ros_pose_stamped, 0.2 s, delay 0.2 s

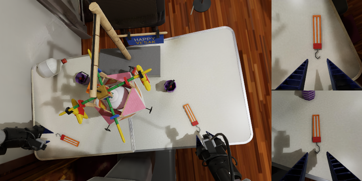R 166 -361 72, 59 25 -77, 42 -91 3, 47. L 131 430 97, -15 -27 -95, -94 34 6, 47. Camera 284 -201 903, 11 19 -98, 0 -98 -19
right_pose: {position: {x: 0.1658, y: -0.3612, z: 0.0722}, orientation: {x: -0.917, y: -0.205, z: -0.336, w: 0.060}}
right_gripper: {position: 0.0467}
left_pose: {position: {x: 0.1308, y: 0.4301, z: 0.0973}, orientation: {x: 0.570, y: -0.806, z: 0.066, w: 0.142}}
left_gripper: {position: 0.0471}

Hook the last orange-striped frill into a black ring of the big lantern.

right_pose: {position: {x: 0.1892, y: -0.3516, z: 0.0423}, orientation: {x: -0.918, y: -0.205, z: -0.335, w: 0.060}}
right_gripper: {position: 0.0479}
left_pose: {position: {x: 0.1232, y: 0.4197, z: 0.0600}, orientation: {x: 0.569, y: -0.807, z: 0.060, w: 0.147}}
left_gripper: {position: 0.0483}
